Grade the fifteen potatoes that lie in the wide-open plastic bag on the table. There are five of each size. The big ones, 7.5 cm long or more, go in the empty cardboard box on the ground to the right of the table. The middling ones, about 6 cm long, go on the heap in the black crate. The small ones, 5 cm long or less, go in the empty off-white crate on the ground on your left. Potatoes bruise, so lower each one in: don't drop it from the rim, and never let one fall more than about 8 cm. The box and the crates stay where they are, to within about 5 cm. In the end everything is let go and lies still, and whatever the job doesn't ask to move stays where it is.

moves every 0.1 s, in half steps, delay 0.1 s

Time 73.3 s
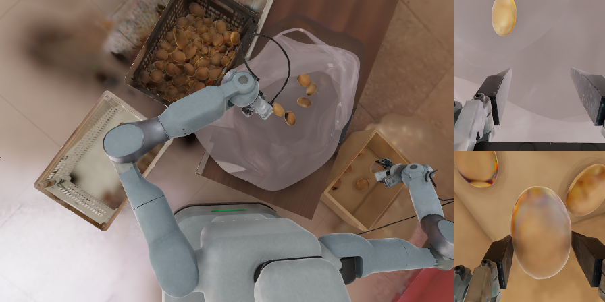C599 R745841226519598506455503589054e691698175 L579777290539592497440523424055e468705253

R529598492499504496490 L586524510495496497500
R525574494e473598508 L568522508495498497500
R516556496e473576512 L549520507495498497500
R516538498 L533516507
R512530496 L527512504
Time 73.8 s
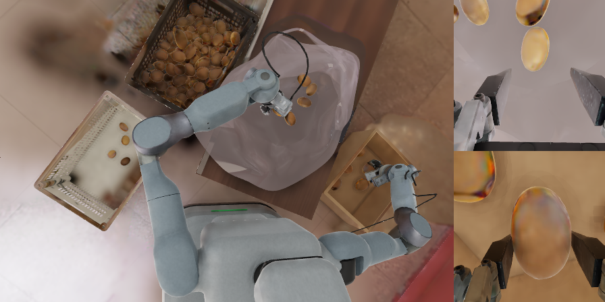C599 R748860225520598506456504590054e686721176 L595782292541591495442522422055e482708256

R507516495 L514508502
R503506495 L506506501
R504500497 L502506502
L502506500
R499502496 L502504498
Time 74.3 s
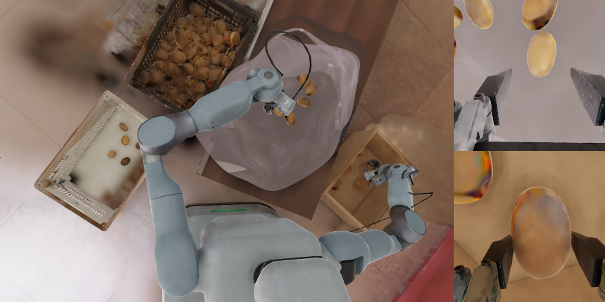C599 R749862224520598506456504590054e685725178 L597782292542591495442522422055e484709257

R499502496 L502504498
R499502496 L502504500
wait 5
R500500500498500500518 L504512499
R500500500498500500518 L506526497
R501492504500500500515 L513550494
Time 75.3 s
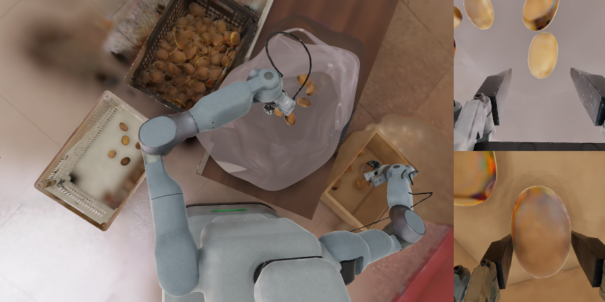C599 R749862224520598505456505590066e685724177 L598785292542591495442523422055e486711257

R500488502500500500505 L519568493
R502472500 L521566491
R500460500 L520556495
R500442500 L514534500
R496434501 L508522499
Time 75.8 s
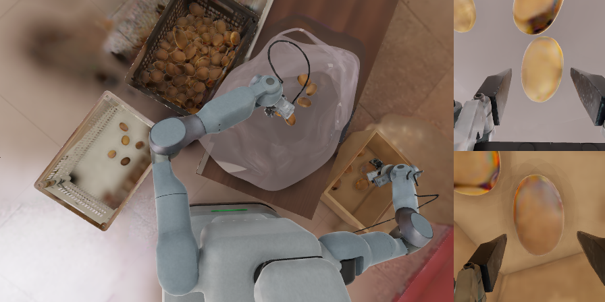C599 R749854224521598505457504590070e688715176 L603799291542591495442522422055e491716256

R498418500 L502510502500498500469
R494408501 L502504498500498500469
R490402503 L500500500500500500460
R482404505 L500498498500500500462
R472408504 L498488500500500500462
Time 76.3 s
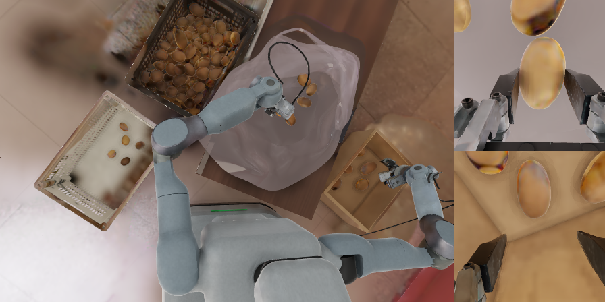C599 R749830226521598506457504590070e692690175 L603800291542591495443522421039e491717255

R467410507 L500476500500500500461
R463424509 L498446502
R465434511 L497420505
R471458506 L497424508
R483472507 L497442507
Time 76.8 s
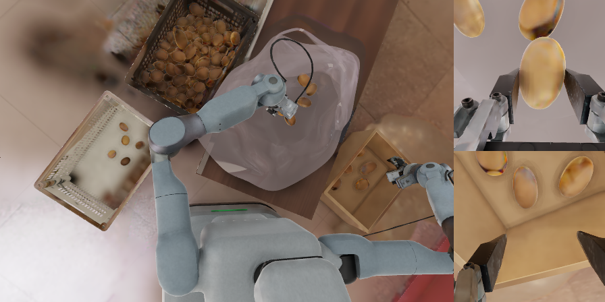C599 R742811229521598505456504590070e690669179 L602788291542591495443522421039e490713257

R490490501 L496470503
R498494502 L498486502
L498494500
L500496500
L500496500
L500496500
L500496500
L500496502
hold
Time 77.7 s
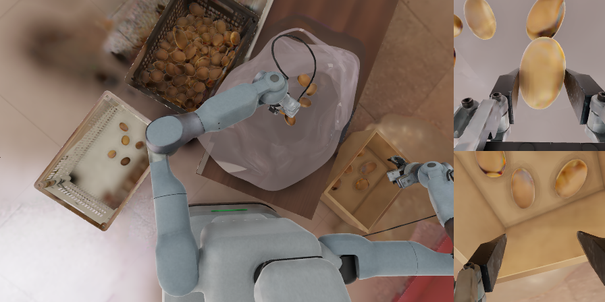C599 R741810229520598505456505590070e689666179 L602785291542591495443522421039e488710257

hold
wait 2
L487492506498498500490
L473484510498496500490
L439466525500488502490
L415454530501484504490
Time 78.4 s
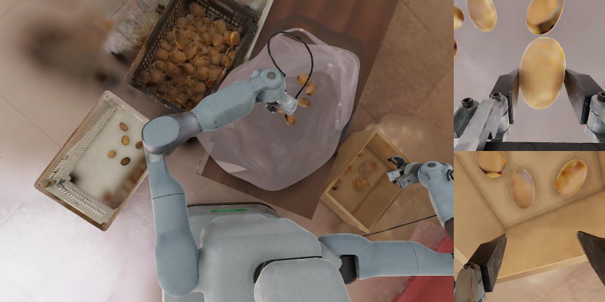C599 R741809229520598505456505590070e689666179 L596782293541591496446521418039e482708256

L393452542501480504490
L383458545500476502490
L373472546498470502490
L373482546499470504490
L373496544499470504490
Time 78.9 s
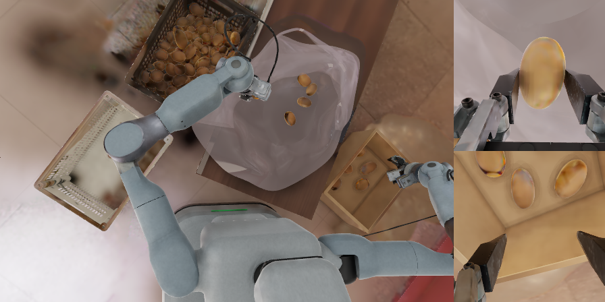C599 R741809229520598505456505590070e689666179 L564773306538593505467518408039e462704250

L371504547500466502490
L369518547500464502490
L373530544500466500490
L377540544500466500490
L373546544498464500490
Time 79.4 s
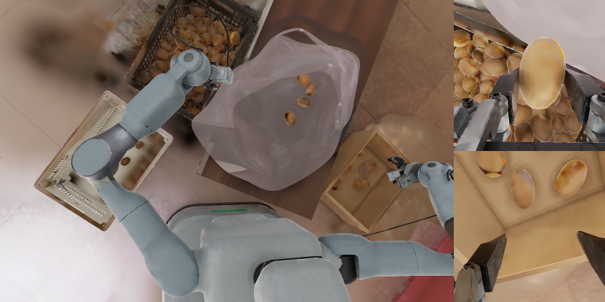C599 R741809229520598505456505590070e689666179 L531777319533593516497519402039e445704240

L375554544500466498490
L373558546500466498490
L378570540500466498490
L383574541502468498490
L399580531500474498490
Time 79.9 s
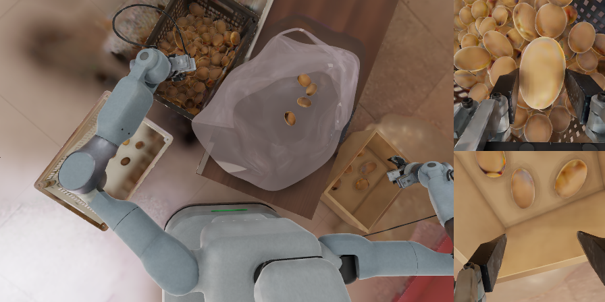C599 R741809229520598505456505590070e689666179 L500791330529592526526519405039e438710231

L413580527500478498490
L438570519500484498490
L453560513498488498490
L477542507500494498490
L482532505
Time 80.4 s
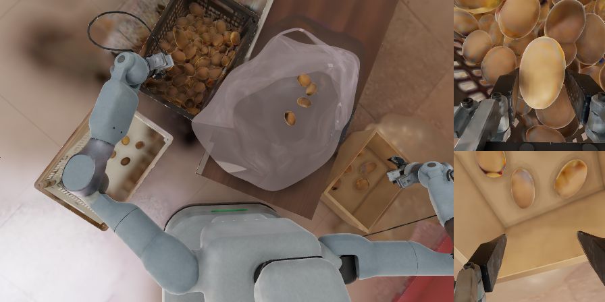C599 R741809229520598505456505590070e689666179 L485806335527591530538519410039e438715229

L494518501
L500508500
L502504500
L502504500
L502504500
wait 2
